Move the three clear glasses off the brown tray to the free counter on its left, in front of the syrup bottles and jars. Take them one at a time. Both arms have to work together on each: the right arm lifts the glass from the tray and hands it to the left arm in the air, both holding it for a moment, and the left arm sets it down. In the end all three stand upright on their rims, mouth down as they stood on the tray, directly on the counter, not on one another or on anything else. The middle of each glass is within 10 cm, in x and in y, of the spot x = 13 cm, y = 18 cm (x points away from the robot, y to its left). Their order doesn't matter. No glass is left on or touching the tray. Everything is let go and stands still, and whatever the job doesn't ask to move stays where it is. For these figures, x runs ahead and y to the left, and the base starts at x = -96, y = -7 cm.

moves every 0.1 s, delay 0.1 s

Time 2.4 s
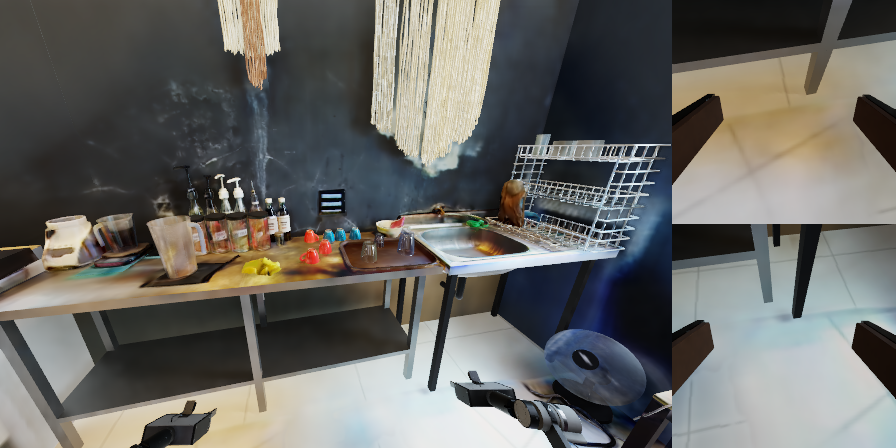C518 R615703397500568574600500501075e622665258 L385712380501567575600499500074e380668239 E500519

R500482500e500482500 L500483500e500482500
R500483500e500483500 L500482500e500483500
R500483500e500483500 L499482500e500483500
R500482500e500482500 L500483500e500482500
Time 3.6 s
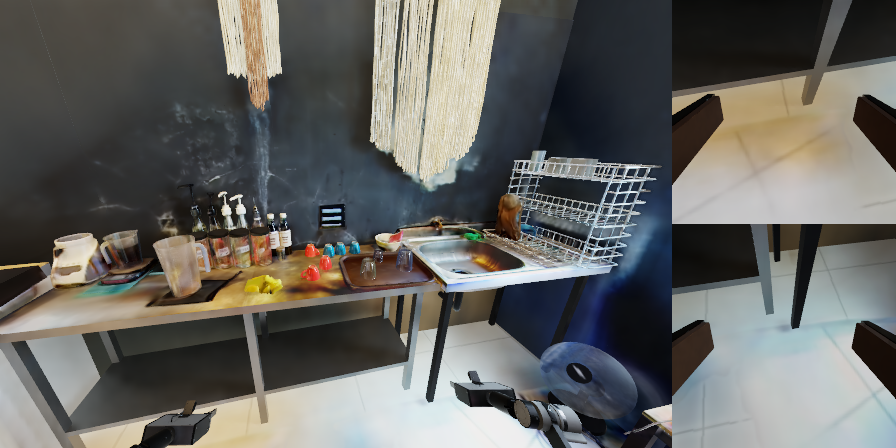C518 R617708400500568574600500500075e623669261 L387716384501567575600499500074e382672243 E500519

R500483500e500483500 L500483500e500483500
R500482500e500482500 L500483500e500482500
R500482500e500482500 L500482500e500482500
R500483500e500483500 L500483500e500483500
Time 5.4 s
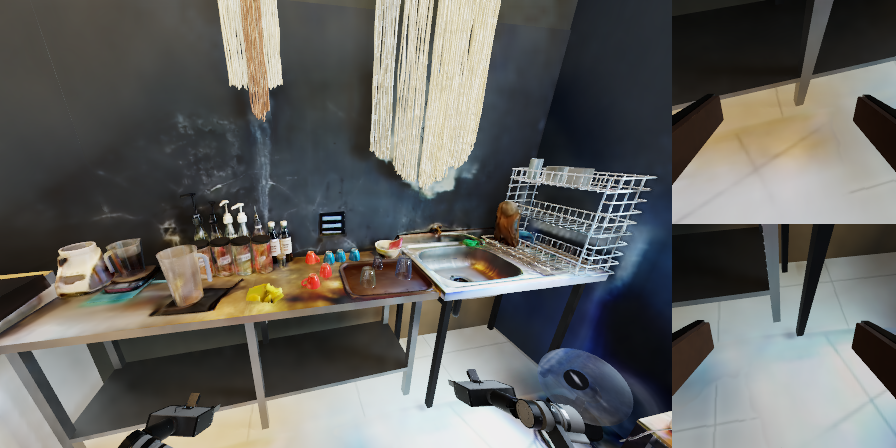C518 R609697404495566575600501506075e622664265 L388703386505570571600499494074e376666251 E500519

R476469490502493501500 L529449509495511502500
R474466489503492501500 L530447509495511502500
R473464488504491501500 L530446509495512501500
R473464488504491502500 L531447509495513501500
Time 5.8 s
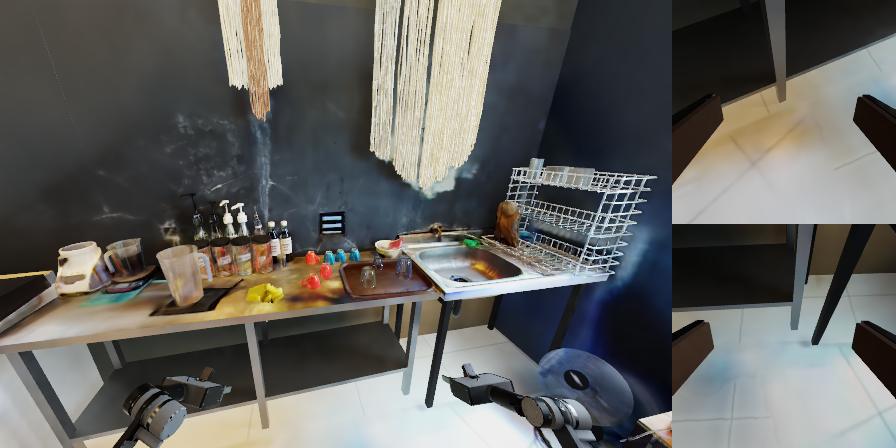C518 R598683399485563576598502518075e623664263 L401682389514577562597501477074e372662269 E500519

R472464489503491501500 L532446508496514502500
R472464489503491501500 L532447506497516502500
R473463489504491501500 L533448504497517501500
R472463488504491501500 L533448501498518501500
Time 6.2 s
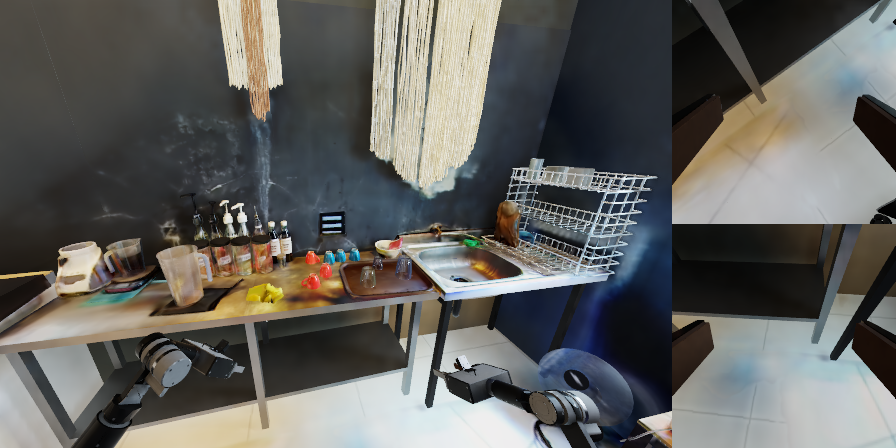C518 R586668393473559576595503532075e625664264 L415660391526582551589500455074e371652292 E500519

R472463488504492501500 L534449500499519501500
R473463489504492501500 L535450498499520500500
R472463489503491502500 L536450496499521500500
R472463488503491502500 L535452495500522500500
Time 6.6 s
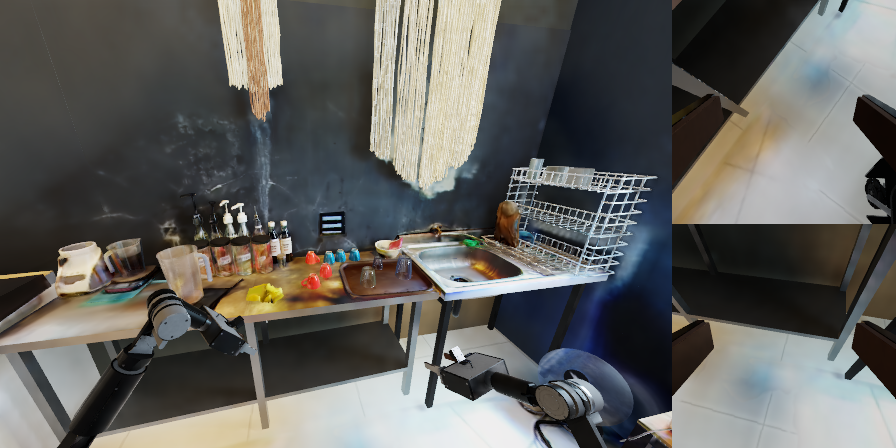C518 R573652388461554575590503544075e625663268 L431639389539584538571499430074e374638312 E500519

R472463489504491501500 L535454494500523499500
R472463489504491501500 L534456492500523499500
R472462489504491501500 L533457492501523499500
R472462488504491501500 L533458491501522499500
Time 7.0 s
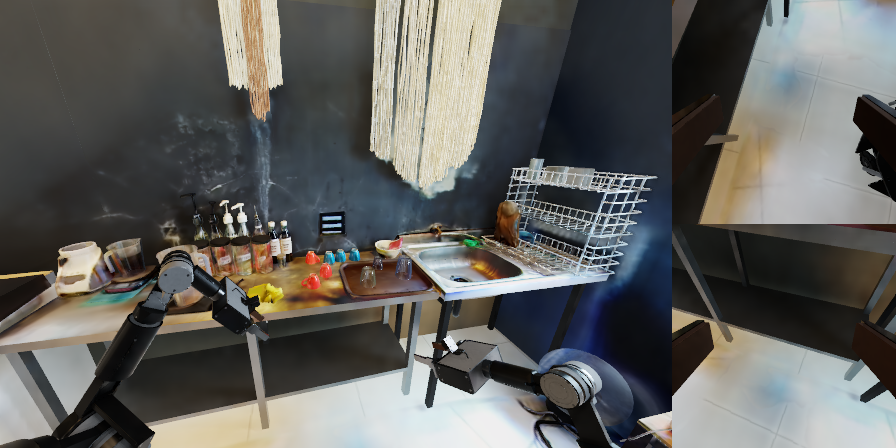C518 R561636382450550571583503556075e623661277 L447620386551583521541498409074e380622326 E500519

R472462488504491502500 L533459491501522499500
R474465490503492502500 L533459491501523498500
R476468491503493501500 L532458491501522499500
R480473492503494501500 L527465492501519499500
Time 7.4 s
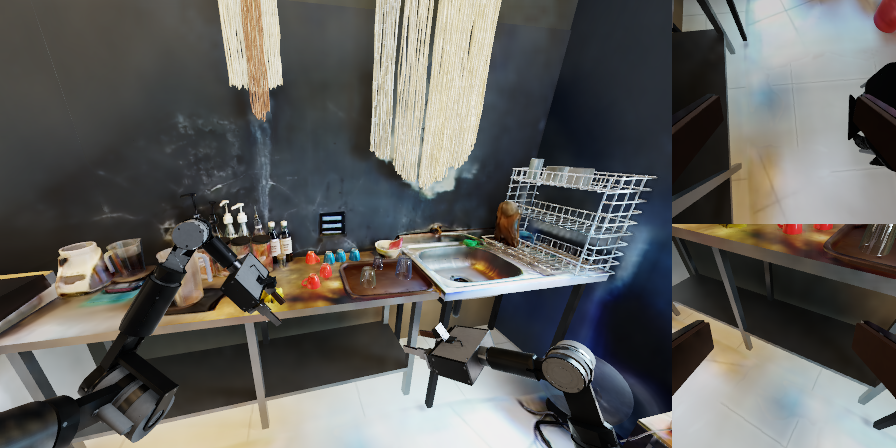C518 R549621377440545566574501567075e619657287 L461602382557582503506499400074e387606336 E500519

R484479494502495501500 L523471493501516499500
R490486496502497501500 L515480495500510500500
R494491497 L510487497500506500500
R497496498 L505493499500503500500
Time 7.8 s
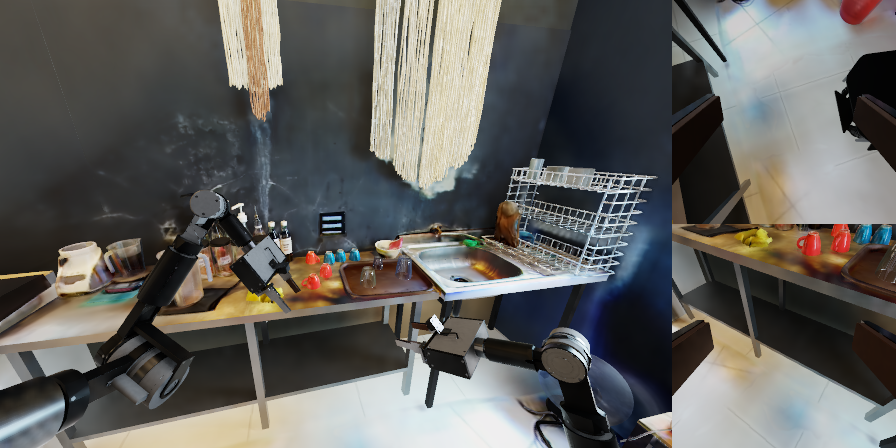C518 R543613374435542564570500571075e616655292 L470592379557582491486500401074e394593340 E500519

R499498500 L501498500
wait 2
B505499499
B510498499
B515498499
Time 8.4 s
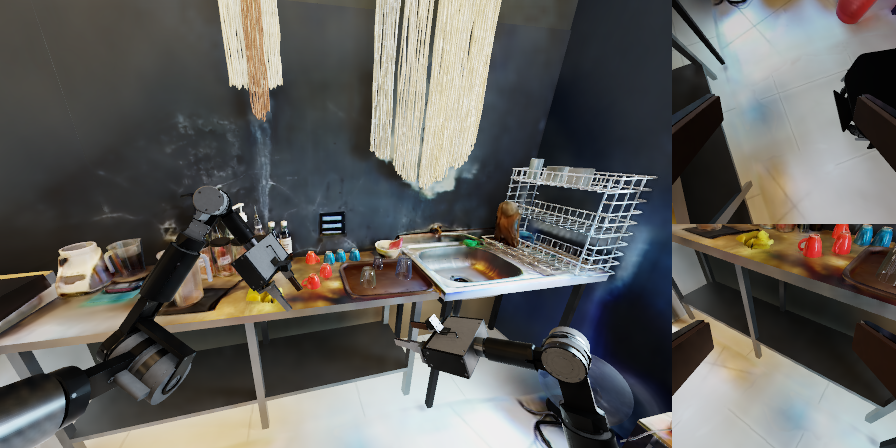C518 R543613374435542564570500571075e615655293 L470591379557582491484500401074e395591341 E500519

B519497500
B520496500
B520496500
B520496500
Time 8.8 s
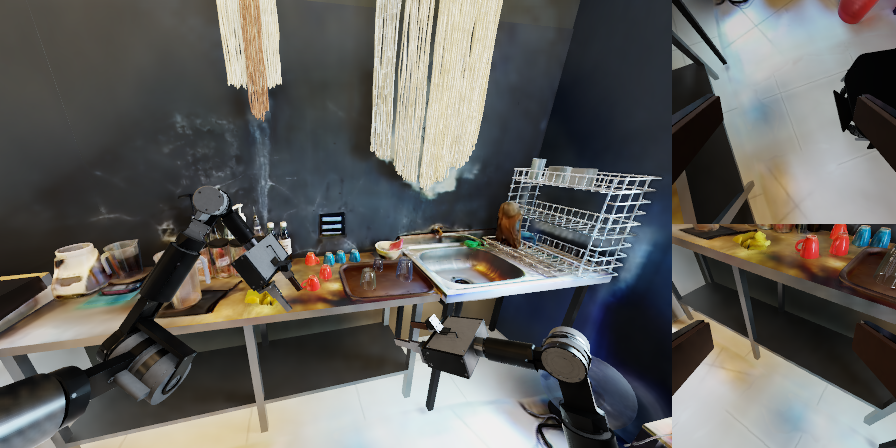C518 R543617369436542565571500570075e614659287 L471595376556582490483499401074e395595338 E500519

B520496500
B520496500
B520495500
B521495500
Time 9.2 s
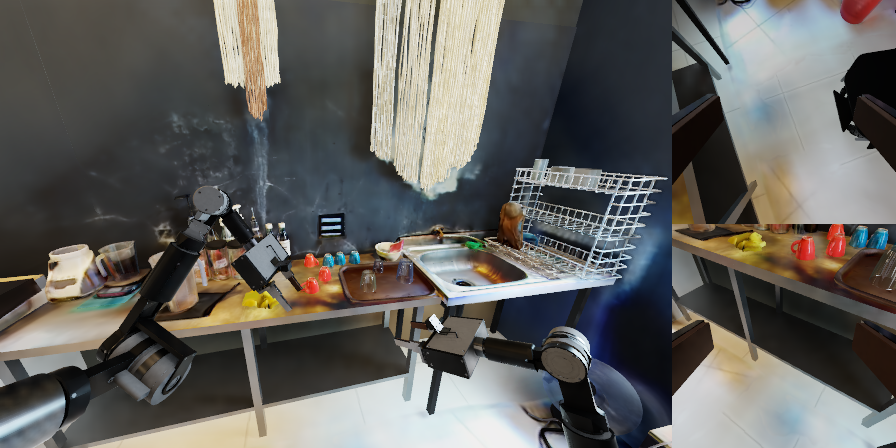C519 R545617368436542564571500570075e616659287 L472595375556582490483499401074e397595337 E500519

B521495500
B521496500
B521496500
B520496500
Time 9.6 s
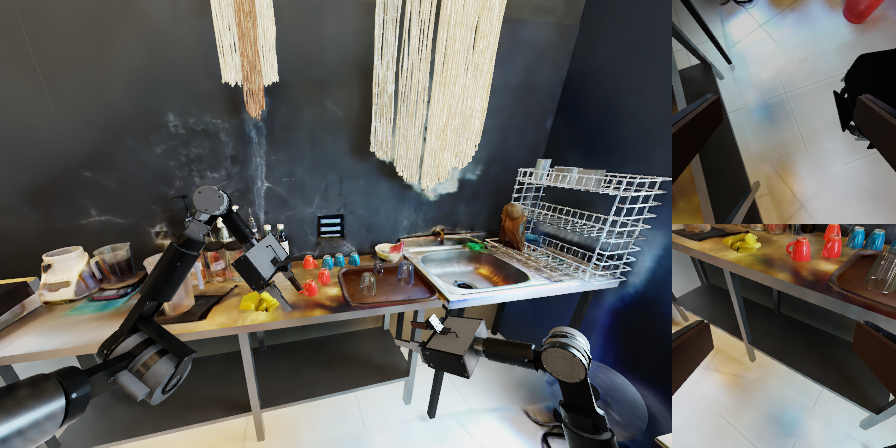C518 R543615370436542565571500570075e615657288 L471594376556582490483499401074e395594339 E500519

B520496500
B520495500
B520495500
B521495500
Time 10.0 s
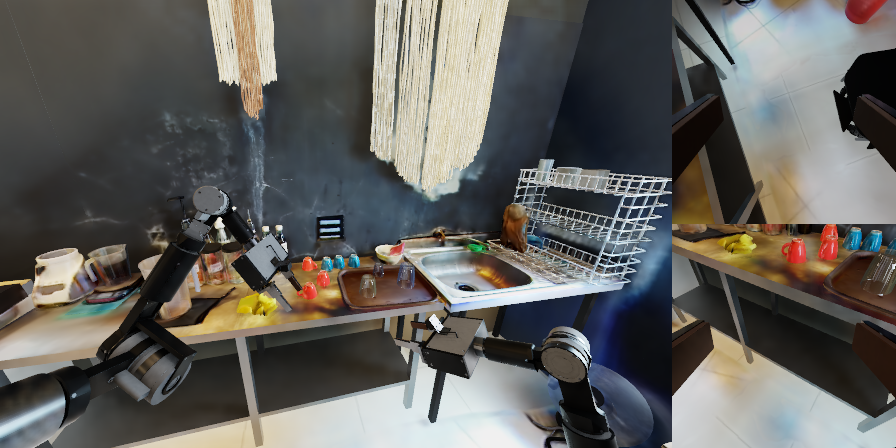C519 R545617368436542564571500570075e617659286 L473595374556582490483499401074e397595336 E500519

B521496500
B521496500
B521496500
B520496500
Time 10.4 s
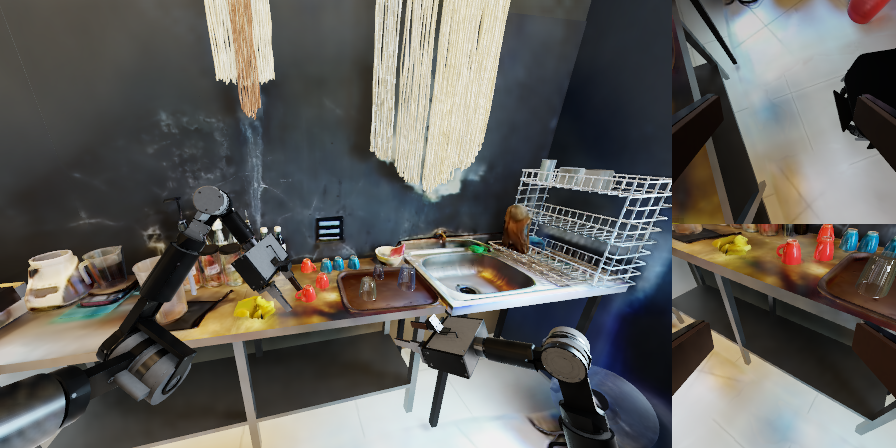C519 R546614372437542565572500569075e617656289 L474592379556582489482499402074e398592343 E500519

B520496500
B520496500
B520495500
B520495500
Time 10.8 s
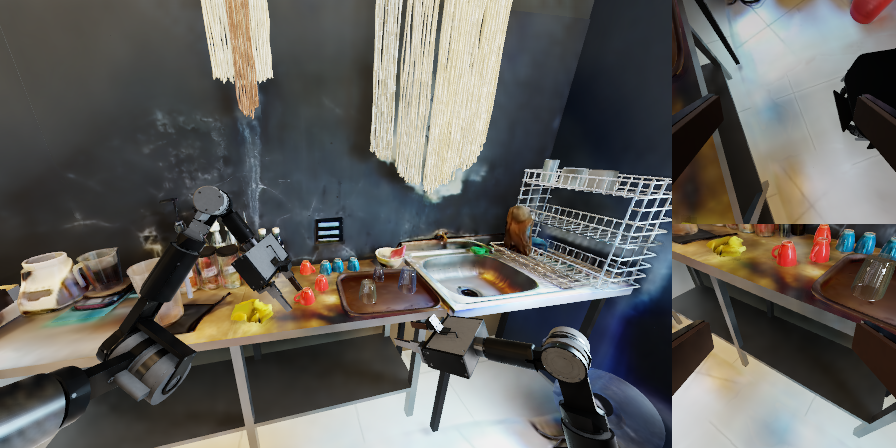C518 R546614369436542565571500570075e617656287 L473593376556582490483499401074e397593338 E500519

B520495500
B520496500
B520496500
B521496500
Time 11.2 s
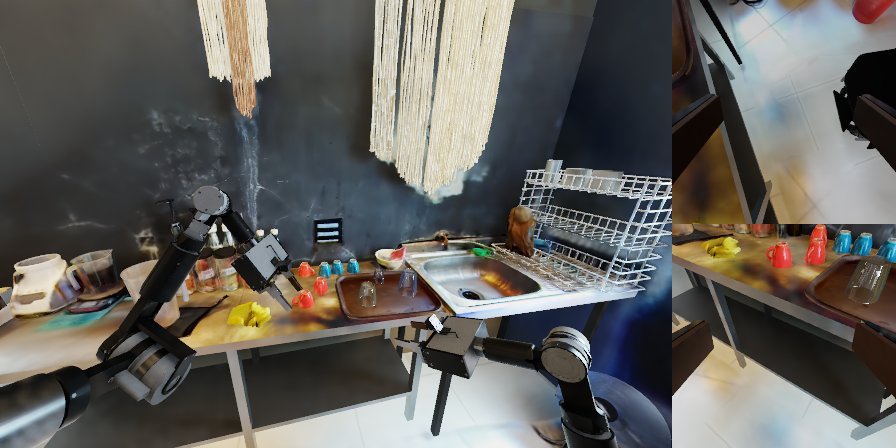C519 R545616370436542564571500571075e617659288 L473595376556582490484499401074e398595338 E500519

B521496500
B521496500
B521496500
B520495500
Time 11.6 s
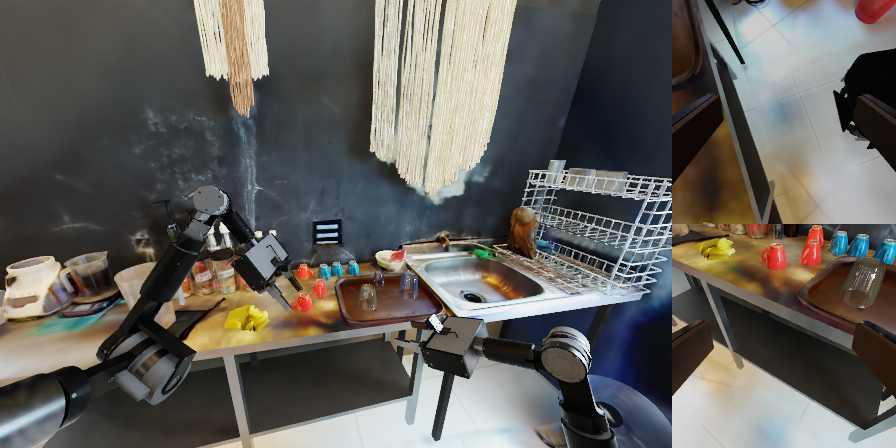C519 R544615369436542564571500571075e617657288 L472594375556582490484499401074e397594337 E500519

B520495500
B520495500
B520496500
B520496500
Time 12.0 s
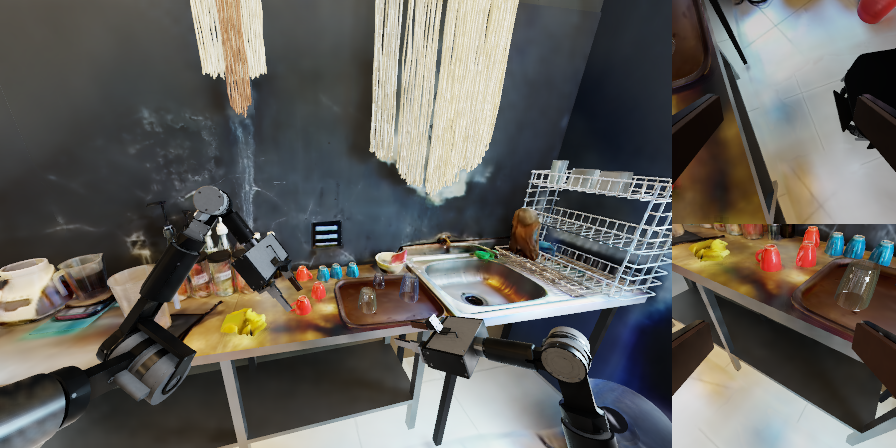C519 R545617370436542565571500570075e617659288 L473595376556582490483499401074e397595339 E500519

B521496500
B521496500
B521496500
B521495500
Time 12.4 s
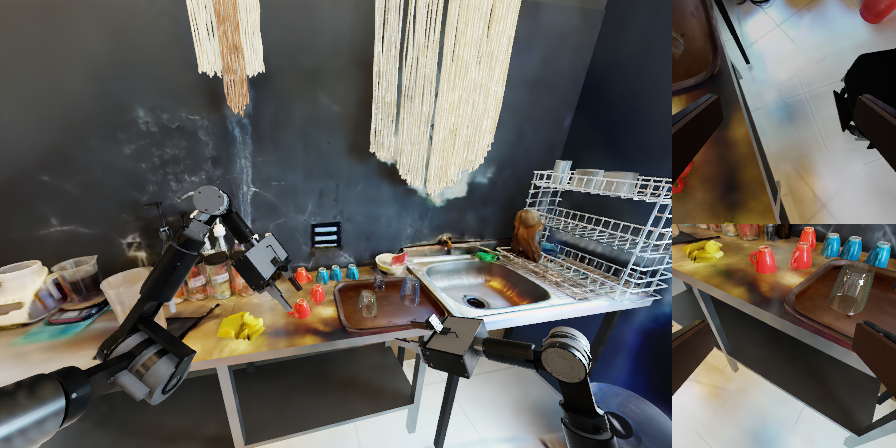C518 R545614370436542564571500570075e616656288 L472593376556582490483499401074e397593338 E500519

B520495500
B520495500
B520496500
B520496500
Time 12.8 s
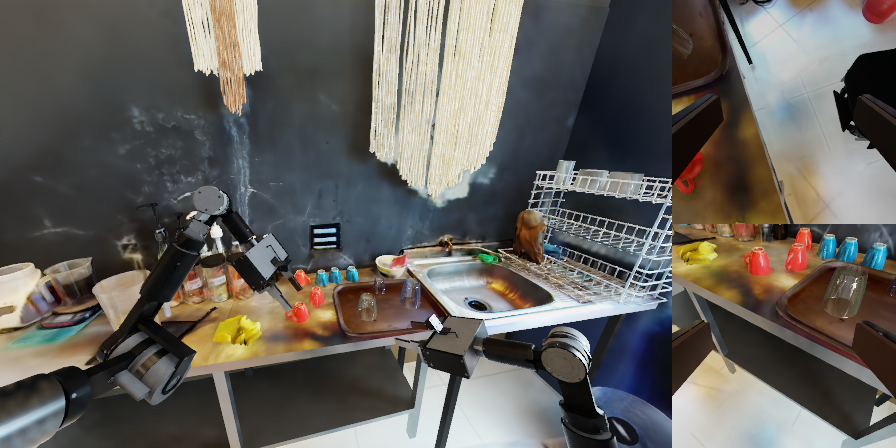C519 R545616371436542564571500570075e617658289 L473595377556582490483499401074e397595339 E500519

B520496500
B521496500
B521496500
B521496500
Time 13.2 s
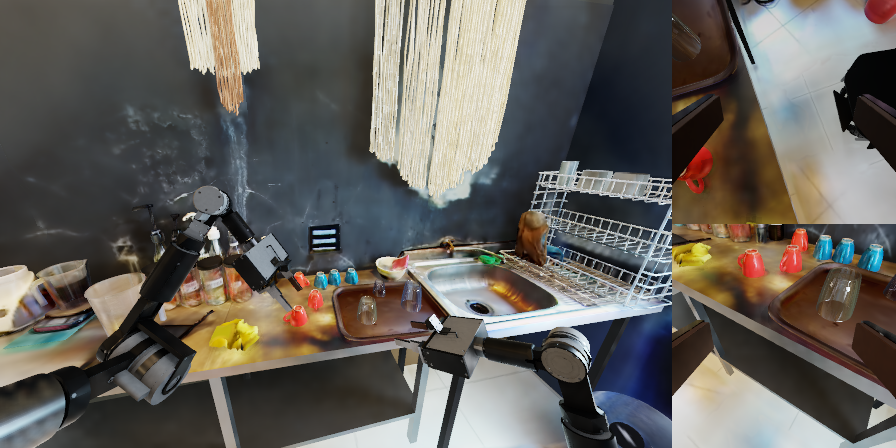C519 R545615370436542564571500570075e617658288 L473594376556582490483499401074e397594338 E500519

B521495500
B520495500
B520495500
B520496500
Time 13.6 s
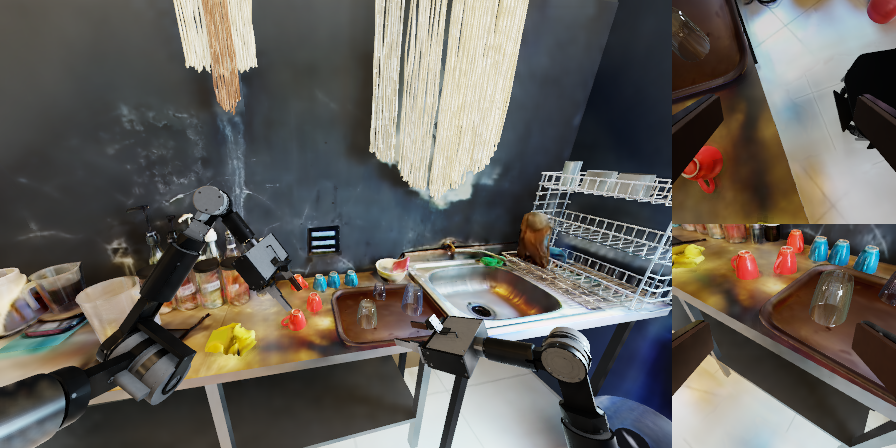C518 R545614370436542565571500570075e616656288 L473592376556582490483499401074e397592339 E500519

B520496500
B520496500
B520496500
B520495500
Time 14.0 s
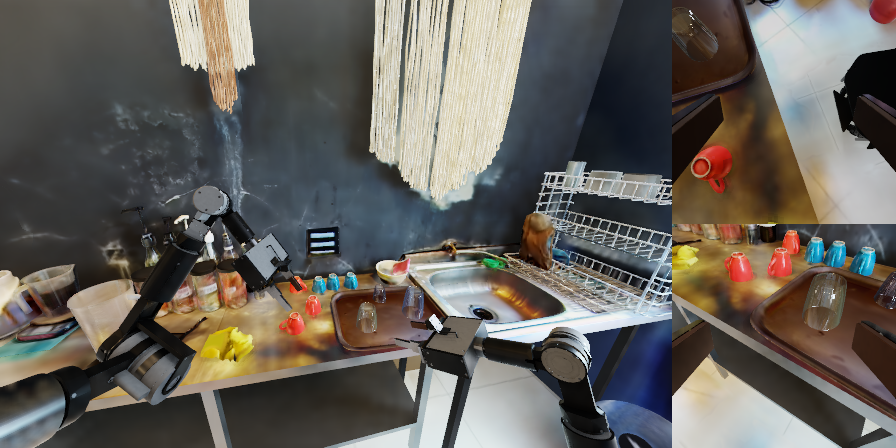C519 R545615369436542564571500571075e617657288 L473593375556582490484499401074e397593337 E500519

B521495500
B521495500
B521496500
B521496500
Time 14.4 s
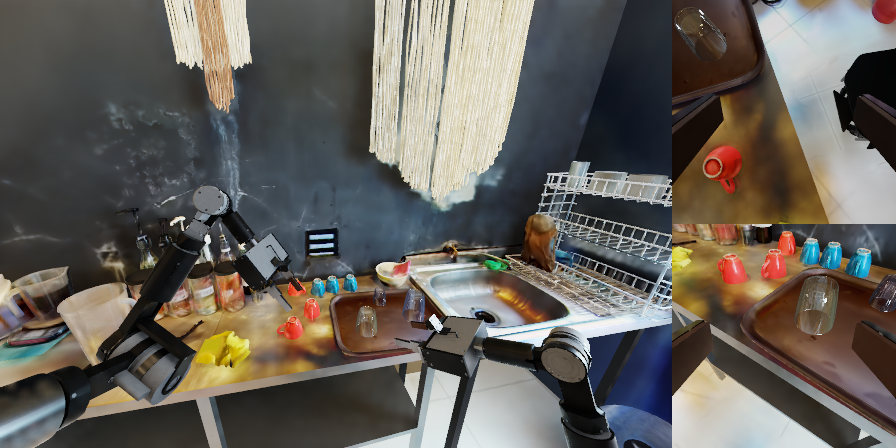C519 R544616368436542564571500570075e616658286 L472594374556582490483499401074e396595336 E500519

B520496500
B520496500
B520496500
B520496500
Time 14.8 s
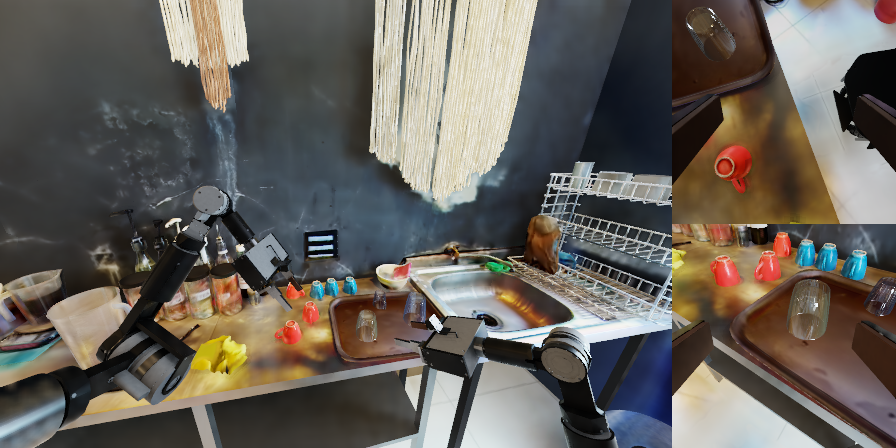C519 R544618368436542564571500571075e616660286 L472596374556582490483499401074e396596336 E500519

B520495500
B521495500
B521495500
B521496500
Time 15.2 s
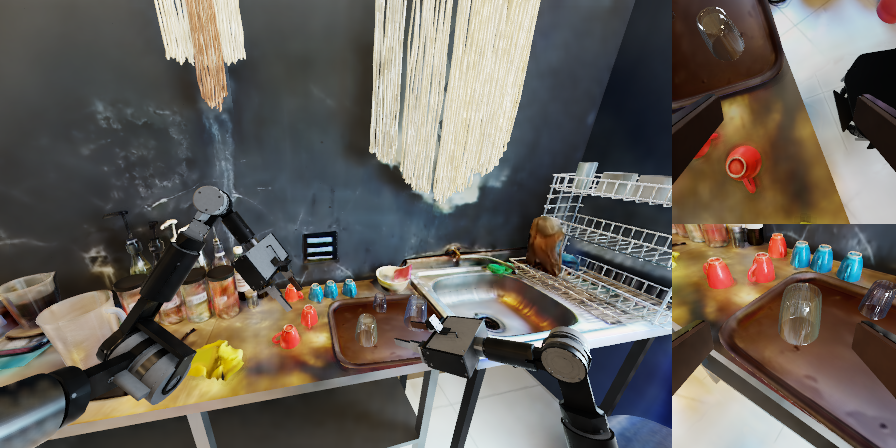C519 R548616364436542564571500571075e620658283 L476594370556582490483499401074e400595332 E500519

B521496500
B520496500
B520496500
B520495500
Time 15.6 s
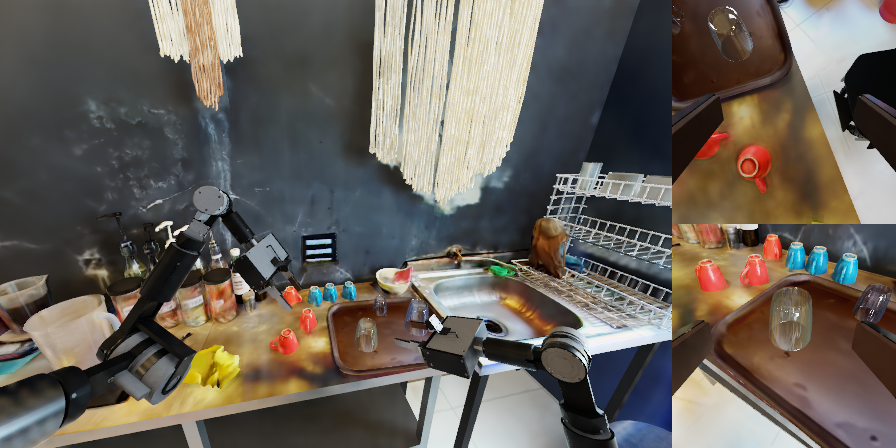C519 R543618366436542565571500570075e615660284 L471596373556582490482499402074e395597336 E500519

B515496500
B511497500
B506498500
hold
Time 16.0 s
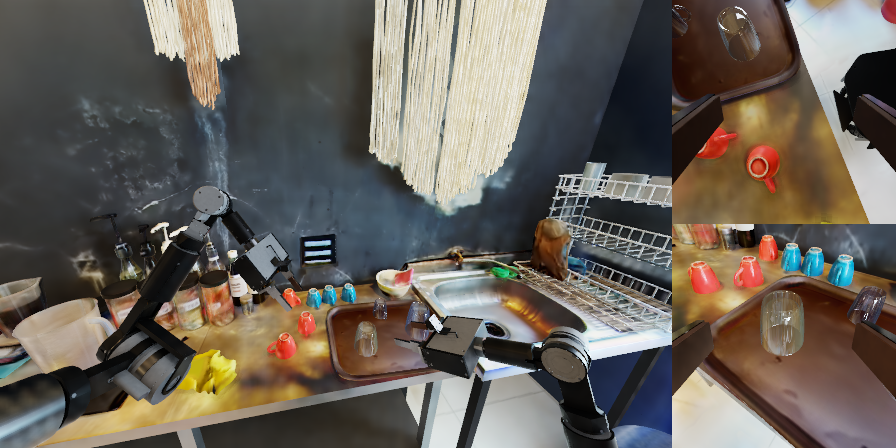C518 R545615368436542564571500571075e617657286 L473594374556582490483499401074e397594336 E500520

hold
E500595
E500595
E500549
